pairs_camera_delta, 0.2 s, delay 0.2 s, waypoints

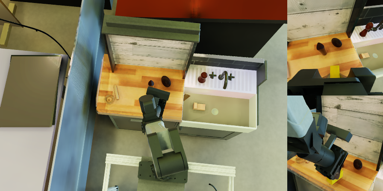R 52 53 1319, 20 -45 87, 96 28 -8, 25. Camera 1418, 0 -27 -96

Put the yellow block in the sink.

position x=-1 y=-7 z=-22 rotation rx=+0.6 ry=+0.0 rz=+0.3 grip=-25
